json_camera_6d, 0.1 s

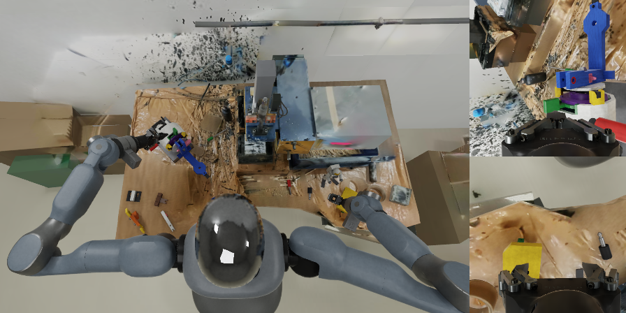R 466 203 1201, 5 8 100, -91 -42 7, 83. L -293 -94 1142, 51 -28 81, -51 66 55, 0. Camera 1283, -1 -36 -93
{"right": {"position": [0.466, 0.203, 1.201], "rotation": [-0.422, 0.905, -0.050, -0.905, -0.418, 0.075], "gripper": 0.083}, "left": {"position": [-0.293, -0.094, 1.142], "rotation": [0.692, 0.694, -0.198, -0.510, 0.664, 0.547], "gripper": 0.000}}

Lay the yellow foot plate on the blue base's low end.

{"right": {"position": [0.479, 0.208, 1.196], "rotation": [-0.437, 0.898, -0.046, -0.896, -0.430, 0.110], "gripper": 0.084}, "left": {"position": [-0.294, -0.094, 1.142], "rotation": [0.693, 0.693, -0.200, -0.508, 0.665, 0.547], "gripper": 0.000}}
